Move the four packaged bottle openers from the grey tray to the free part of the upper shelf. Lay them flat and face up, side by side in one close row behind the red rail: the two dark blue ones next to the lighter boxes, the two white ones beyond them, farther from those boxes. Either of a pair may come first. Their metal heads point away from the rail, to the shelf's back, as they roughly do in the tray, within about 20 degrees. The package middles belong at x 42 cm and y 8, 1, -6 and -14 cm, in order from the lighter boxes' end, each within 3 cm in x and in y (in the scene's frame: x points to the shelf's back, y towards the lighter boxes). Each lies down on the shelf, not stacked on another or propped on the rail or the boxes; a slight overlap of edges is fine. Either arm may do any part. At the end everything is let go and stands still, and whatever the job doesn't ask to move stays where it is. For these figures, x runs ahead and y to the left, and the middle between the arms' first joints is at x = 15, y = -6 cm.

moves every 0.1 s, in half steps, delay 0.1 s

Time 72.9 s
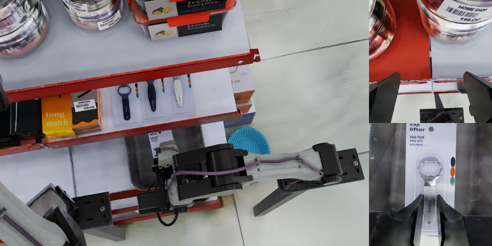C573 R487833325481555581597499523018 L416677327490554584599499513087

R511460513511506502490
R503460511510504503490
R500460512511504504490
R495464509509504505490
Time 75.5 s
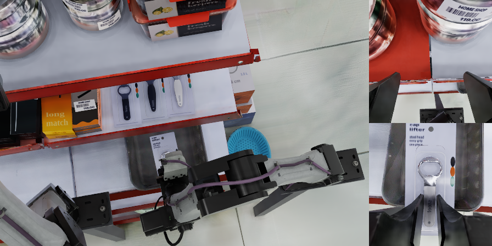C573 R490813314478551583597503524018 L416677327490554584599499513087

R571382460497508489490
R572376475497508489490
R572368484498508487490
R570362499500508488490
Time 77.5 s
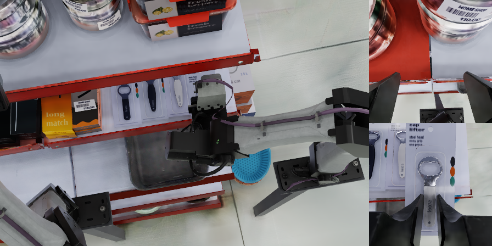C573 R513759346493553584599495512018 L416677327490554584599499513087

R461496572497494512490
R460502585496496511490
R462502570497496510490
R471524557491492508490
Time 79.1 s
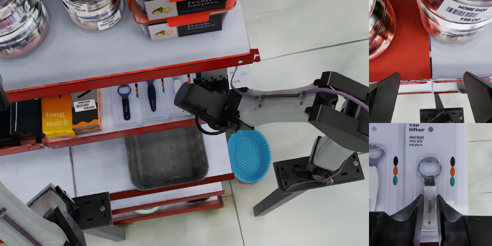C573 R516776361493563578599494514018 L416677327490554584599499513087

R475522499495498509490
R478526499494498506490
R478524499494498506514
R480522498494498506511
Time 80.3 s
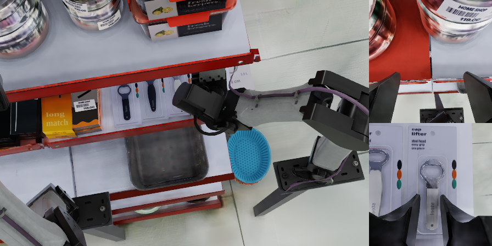C573 R515776362492561579599495514028 L416677327490554584599499513087

R488520493491496504500
R491520492492498502500
R492520493492498502500
R492520493492498502500
R492492498499498506500
R492462502505500512500
R490444501505500515500
R488424497508498518500
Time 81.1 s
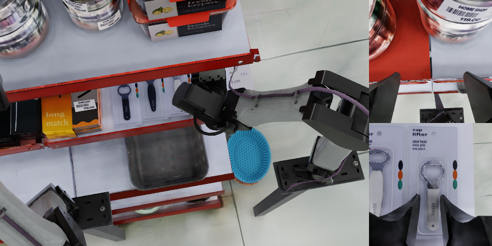C573 R514776362491561579599497514028 L416677327490554584599499513087

R495420472511500513500
R506424446512500507500
R515438446511502502500
R527446446509508501540
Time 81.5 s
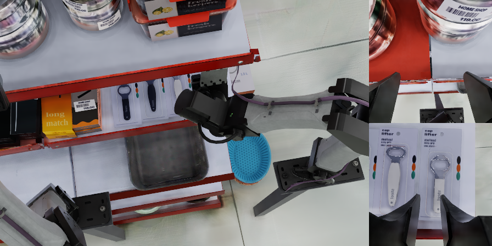C573 R512768356484558580598501518028 L416677327490554584599499513087

R534448446509512501540
R531448439508510502540
R528450456507510504521
R530448471507512504514
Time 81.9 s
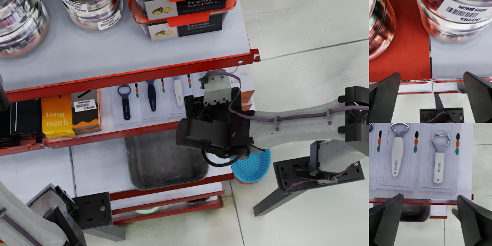C573 R515765344484559579598500520080 L416677327490554584599499513087

R531446479505512503500
R524444479505508503500
R522448482505508503500
R520452489505506503500
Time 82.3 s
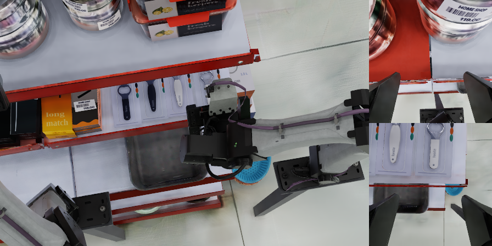C573 R518762337486560579598499518087 L416677327490554584599499513087

R520456493506506501500
R516456496508506502500
R514454496507504504500
R512454495507504504500
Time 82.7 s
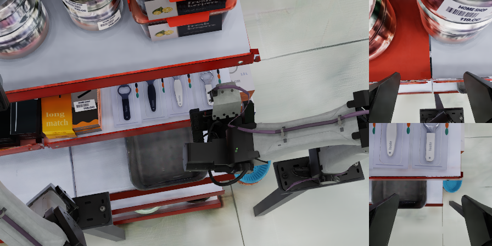C573 R520761335488561578599498517087 L416677327490554584599499513087

R511456497507504504500
R509458501507504504500
R509462505507504504500
R507464508507502504500
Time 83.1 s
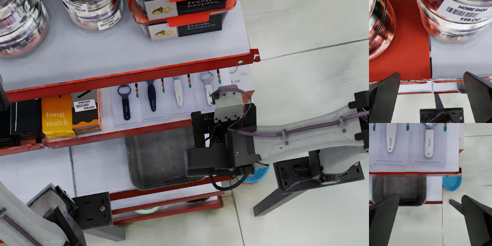C573 R521760333488561578599498516087 L416677327490554584599499513087

R504464509507502504500
R502466508507502504500
R502466508507502504500
R502470508507502504500
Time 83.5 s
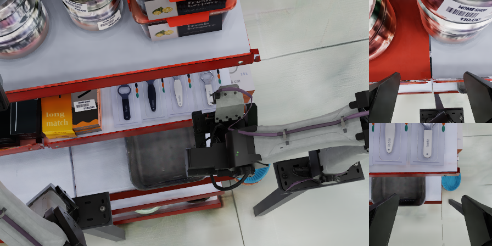C573 R521759333489561578599498516087 L416677327490554584599499513087

R503480506
R504490505
hold
hold
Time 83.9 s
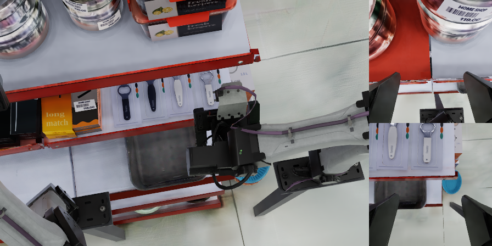C573 R522755334489559580599499515087 L416677327490554584599499513087

hold
hold
hold
hold
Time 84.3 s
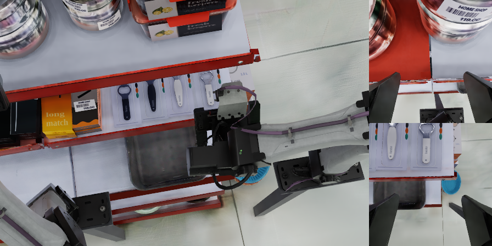C573 R522755334489558580599498515087 L416677327490554584599499513087

hold
hold
hold
hold
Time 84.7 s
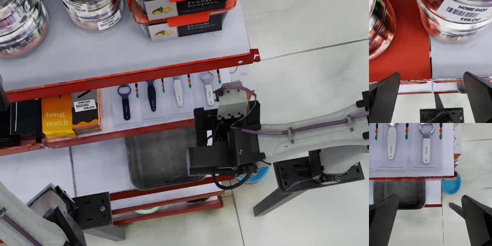C573 R522755334489558580599498515087 L416677327490554584599499513087

hold
hold
hold
hold
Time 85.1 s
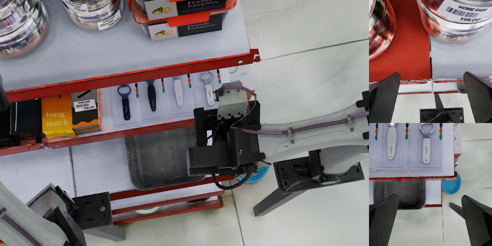C573 R522755334489558580599498515087 L416677327490554584599499513087

done
